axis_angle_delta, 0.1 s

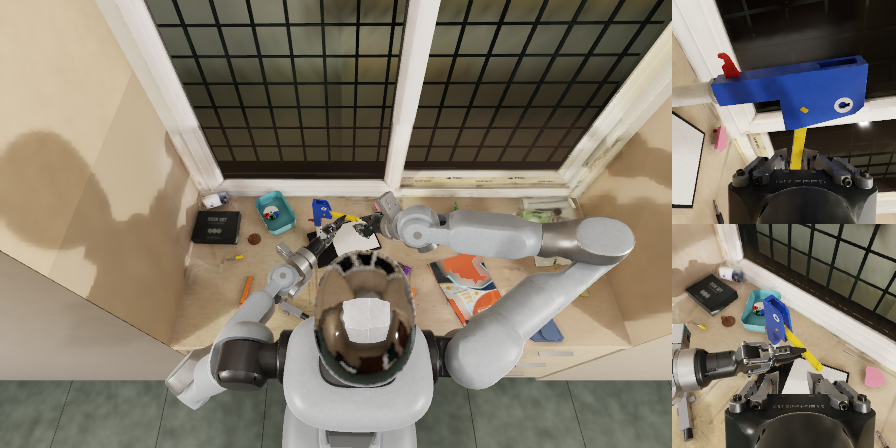R 420 -21 338, 49 41 -77, 64 -77 0, 33. L 505 25 223, 79 -60 -10, 0 -16 99, 20. Camera -151 26 1309, 50 2 -86, 0 -100 -2

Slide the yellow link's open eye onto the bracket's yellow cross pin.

right position: 0.0 0.0 0.0; gripper: 3.4
left position: -0.1 -0.2 0.5; rotation: -0.51 -0.77 -0.39 0.7; gripper: 1.9
